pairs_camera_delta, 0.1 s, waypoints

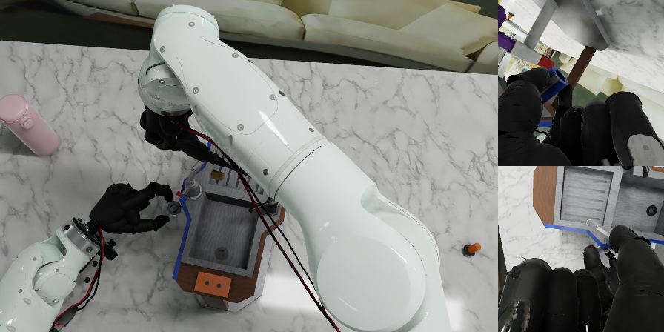R -85 -30 821, 32 79 52, 53 31 -79, 29, tips 14 -130 188, 11 -165 185, -10 -138 116, 10 -132 107, 20 -121 92. L -159 83 1025, 97 20 14, 16 -95 26, 22, tips 0 138 191, 2 171 195, -10 135 108, 3 134 100, 19 124 93. Camera 1122, 0 -34 -94

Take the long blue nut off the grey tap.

R: position x=+18 y=+1 z=-11 rotation rx=+2.0 ry=-6.2 rz=+11.2 grip=+2 thumb thumb_x=+0 thumb_y=+0 thumb_z=+0 index index_x=+0 index_y=+0 index_z=+0 | L: position x=-18 y=+3 z=+16 rotation rx=+4.0 ry=-11.0 rz=+7.4 grip=-22 thumb thumb_x=+0 thumb_y=+0 thumb_z=+0 index index_x=+0 index_y=+0 index_z=+0
